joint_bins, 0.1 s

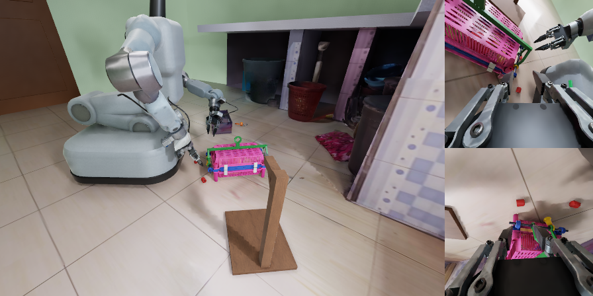R joints -21 20 -92 123 -111 -1 -42, 188 -208 137, 39 22 -89, -45 89 2, 46. L joints 73 -50 -4 -105 -22 40 52, 229 22 199, -7 -80 -59, -76 -35 56, 41. Camera 328 -1060 712, -2 87 -49, 100 3 0

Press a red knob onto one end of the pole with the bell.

116 134 131 115 118 116 130 115 122 132 134 133 106 130 121 105
